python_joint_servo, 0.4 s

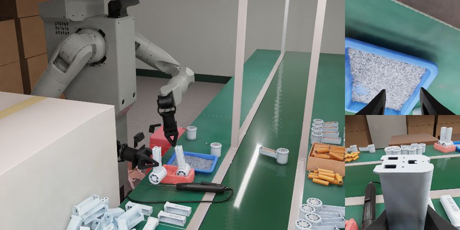R joints 36 -10 -12 123 -18 -3 2, 427 -346 167, 99 -5 -9, -5 -100 -5, 30. L joints 48 34 -85 -118 -50 14 91, 368 -6 101, 17 4 -99, -36 93 -3, 38. Camera 966 -1654 883, -32 88 -34, 94 34 0
right.servo_j([0.633, -0.176, -0.214, 2.145, -0.316, -0.060, 0.027])
right.gripper.move(0.030)
left.servo_j([0.832, 0.595, -1.480, -2.067, -0.880, 0.240, 1.580])
left.gripper.move(0.038)

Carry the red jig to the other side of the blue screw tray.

right.servo_j([0.633, -0.174, -0.215, 2.143, -0.316, -0.062, 0.029])
right.gripper.move(0.018)
left.servo_j([0.935, 0.211, -1.595, -1.774, -0.899, 0.080, 1.565])
left.gripper.move(0.040)
